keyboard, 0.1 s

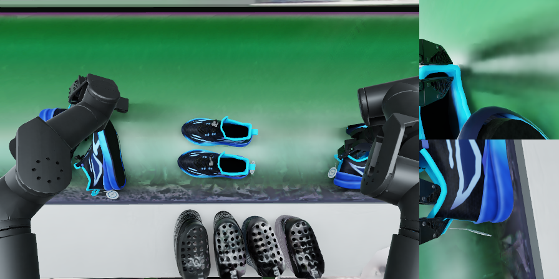R 468 801 43, 1 94 -34, -99 5 13, 18. L -485 809 207, -66 75 -6, 2 -7 -100, 18. Camera 850, 0 99 13, 100 0 0

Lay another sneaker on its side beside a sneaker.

R> z25 L> z25
